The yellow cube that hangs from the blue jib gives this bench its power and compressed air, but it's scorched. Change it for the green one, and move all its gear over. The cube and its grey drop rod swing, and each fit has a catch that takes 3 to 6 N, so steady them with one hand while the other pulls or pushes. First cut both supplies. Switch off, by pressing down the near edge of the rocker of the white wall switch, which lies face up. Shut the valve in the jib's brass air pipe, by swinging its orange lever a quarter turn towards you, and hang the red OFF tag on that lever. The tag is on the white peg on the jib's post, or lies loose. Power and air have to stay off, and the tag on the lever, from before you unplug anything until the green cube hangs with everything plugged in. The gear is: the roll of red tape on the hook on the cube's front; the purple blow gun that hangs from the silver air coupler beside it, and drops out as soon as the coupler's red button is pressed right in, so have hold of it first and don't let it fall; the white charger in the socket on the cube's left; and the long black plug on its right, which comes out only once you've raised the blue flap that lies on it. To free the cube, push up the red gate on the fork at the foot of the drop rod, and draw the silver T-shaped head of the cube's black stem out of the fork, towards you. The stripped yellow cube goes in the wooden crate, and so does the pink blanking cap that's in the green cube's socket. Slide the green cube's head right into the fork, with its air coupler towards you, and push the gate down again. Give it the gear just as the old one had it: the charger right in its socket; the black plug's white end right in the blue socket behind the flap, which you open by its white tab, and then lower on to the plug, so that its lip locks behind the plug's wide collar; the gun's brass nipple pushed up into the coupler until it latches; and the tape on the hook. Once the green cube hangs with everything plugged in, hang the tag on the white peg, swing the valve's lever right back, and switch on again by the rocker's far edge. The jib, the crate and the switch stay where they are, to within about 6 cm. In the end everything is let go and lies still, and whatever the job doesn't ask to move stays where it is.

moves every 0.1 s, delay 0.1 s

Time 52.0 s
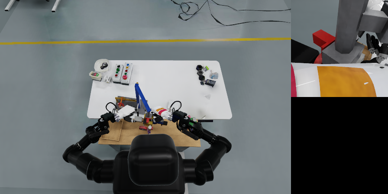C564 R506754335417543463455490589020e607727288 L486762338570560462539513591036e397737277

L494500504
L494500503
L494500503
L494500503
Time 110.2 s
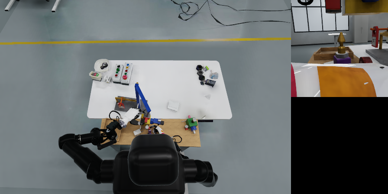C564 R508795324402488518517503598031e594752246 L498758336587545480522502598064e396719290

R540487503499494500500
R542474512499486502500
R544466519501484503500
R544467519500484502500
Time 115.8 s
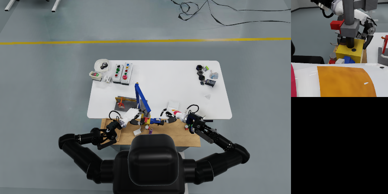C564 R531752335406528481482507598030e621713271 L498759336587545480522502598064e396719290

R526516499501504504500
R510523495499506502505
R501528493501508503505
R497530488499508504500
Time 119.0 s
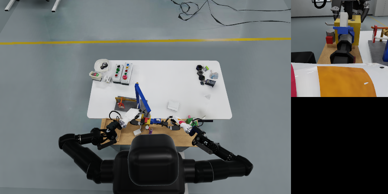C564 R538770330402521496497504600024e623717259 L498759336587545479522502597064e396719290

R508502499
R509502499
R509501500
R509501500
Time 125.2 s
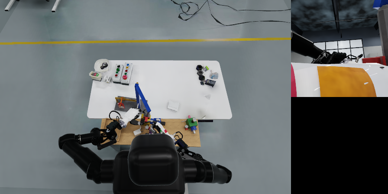C564 R503741315415447503499506600064e606744250 L498759336587545479522502598064e396719290

R500494501
R500497501
R501498500
R501498500
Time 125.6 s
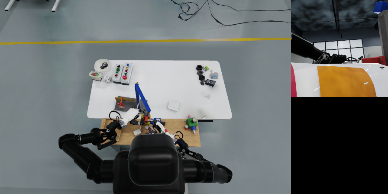C564 R503740315415447503499506600064e607743250 L498759336587545479522502598064e396719290

R500498500
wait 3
R509502496501499499500
R518506491502499497500
R528506496502497493495
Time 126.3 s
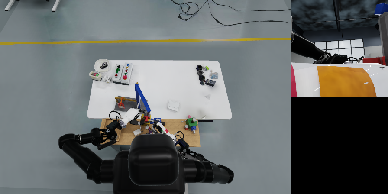C564 R507739314415448501499503600065e610739250 L498759336587545479522502598064e396719290

R533507503501495489495
R532504506503495489500
R532503508503495488494
R534504512503495486494
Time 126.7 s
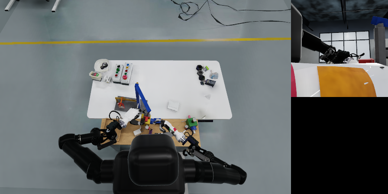C564 R520740316409460493492501600062e619726250 L498759336587545479522502598064e396719290

R525503510503496489500
R502502517502497490500
R485500525501498489500
R481495526502498490500
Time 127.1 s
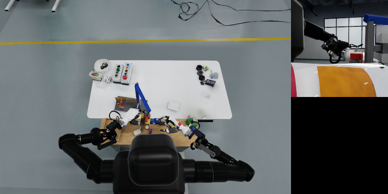C564 R522740323404476487487499599059e622719257 L498759336587545480522502598064e396719290

R481495525502497490494
R482497525502497490494
R484496522502497492500
R487498517501498494500
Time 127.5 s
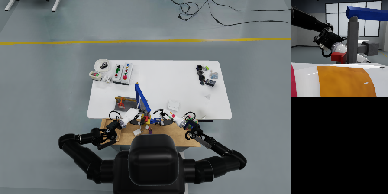C564 R515738333402489483483498599053e618723269 L498759336587545480522502598064e396719290

R488500509500499497500
R488501501
R490502499
R494502499
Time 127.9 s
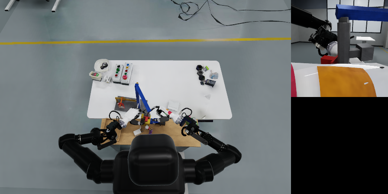C564 R511738335402491482482498598053e616725275 L498759336587545480522502598064e396719290

R495502499
R495503499
R494503498
R493503499
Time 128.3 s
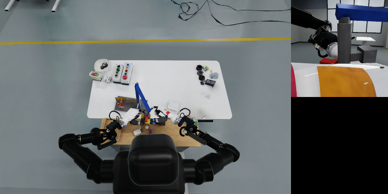C564 R508737334402491482482498598053e614726277 L498759336587545480522502598064e396719290

R493502499
R496502499
R499503500500500499464
R500504500500500499464
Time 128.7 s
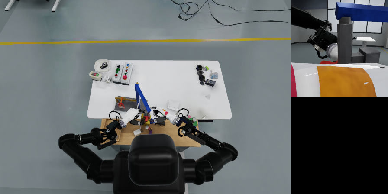C564 R506737334402491482482498598042e613727278 L498758336587545479522502598064e396719290

R500504499499500499489
R500504499499500499489
R500503499499500499489
R500503499
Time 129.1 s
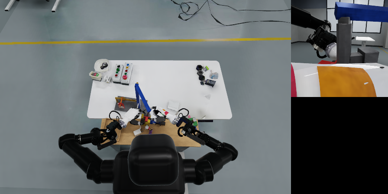C564 R506737334402492483483497598030e613727278 L498758336587545479522502598064e396719290

R500503499
R500503499
R500503499
R500503499
R500503499
R500503499
R500503499
R500503499 L500500496
R500503499 L499500492
R500503499 L499500490
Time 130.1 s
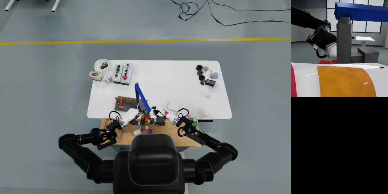C564 R506737334402491483483498598030e613727278 L498758335587545480521502598064e395719290

R501503500 L500500490
R501503501 L500500490
R502503501 L500500490
R502503501 L500500490
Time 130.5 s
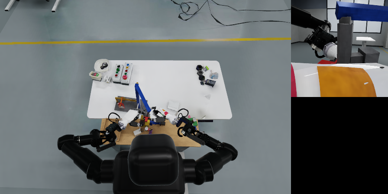C564 R506737334402491482483498598031e613727278 L497758333587546481521502598064e395719289

R502503501 L501500491
R502503501 L501500492e498506494
R502503501 L501500492e498506493
R501503501 L501500492
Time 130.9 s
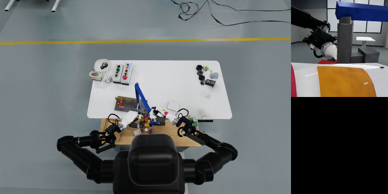C564 R506737334402491482482498598031e613727278 L497758331587546481521502598064e394720288

R501503501 L501500493
R502503501 L500500494
R502503501 L500500493
R501503501 L501499493
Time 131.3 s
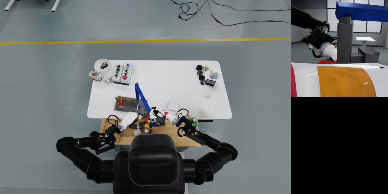C564 R506737334402491482482498598031e613727278 L497759329587546480521502598064e393721286

R502503501 L501499493
R502503501 L501498493
R501503501 L502495494
R501503501 L502496494e498506494
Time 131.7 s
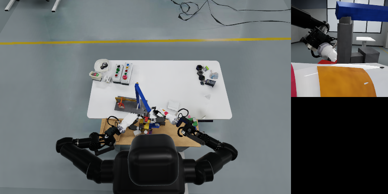C564 R506737334402491482482498598031e613727278 L496759327586546480521503598064e393721285

R502503501 L502496495e499507494
R502503501 L503498495
R501503501 L503496497
R501503501 L503495498
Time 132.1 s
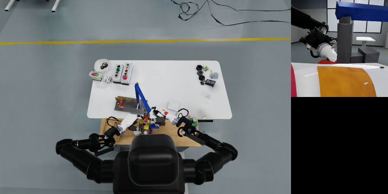C564 R506737334402491482482498598031e613727278 L496760327586546480520504598064e393722284

R502503501 L503495498
R502503501 L503495498
R501503501 L502497498
R501503501 L502498499
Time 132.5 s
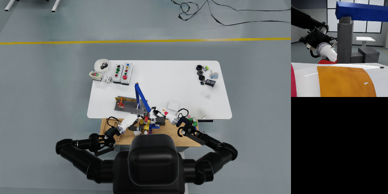C564 R506737334402491482482498598031e613727278 L496759326587546480521503598064e392722284

R502503501
R502503501
R501503501
R501503501
R502503501 L495502501
R502503501 L489504502501500500490
R501503501 L484507504
R501503501 L483508503501499501490
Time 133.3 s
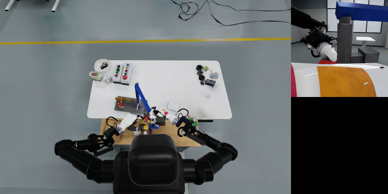C564 R506737334402491482482498598031e613727278 L494759326587545479523501597064e391721282

R502503501 L483509503
R502503501 L483509503501499501490
R501503501 L484508503
R501503501 L485508503e494499487
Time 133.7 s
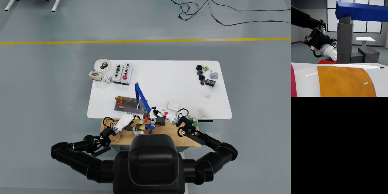C564 R506737334402491482482498598031e613727278 L489761327587546480523499597064e389718278

R502503501 L484508503501499501490e495499486
R502503501 L483511500
R501503501 L483510502
R501503501 L484508503501499501490
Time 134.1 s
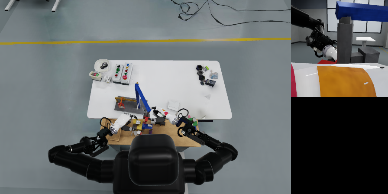C564 R506737334402491482482498598031e613727278 L484763328587546481523498597064e387717274

R502503501 L484508503
R502503501 L485508502
R501503501 L484508502501499501490
R501503501 L484507502
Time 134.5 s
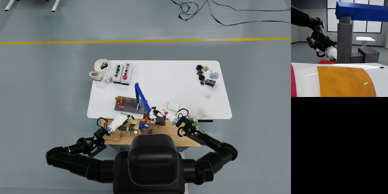C564 R506737334402491482482498598031e613727278 L477765328587547482522495597064e385715271

R502503501 L484508502e497500489
R502503501 L484508503501499501490e497501489
R501503501 L483513499
R501503501 L484510501
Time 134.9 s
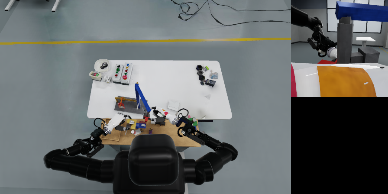C564 R506737334402491482482498598031e613727278 L472768329586547483522494597064e385715268

R502503501 L485507502501499501490
R502503501 L485507503501498500490
R501503501 L484507502499497500490
R501503501 L484508502499497500490
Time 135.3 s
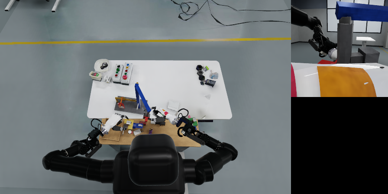C564 R506737334402491482482498598031e613727278 L466770330587547485520493598064e384714266

R502503501 L484507503499497499490e499502491
R502503501 L484508503499496499490e499503490
R501503501 L484512498497497500490
R501503501 L485509500498497499490
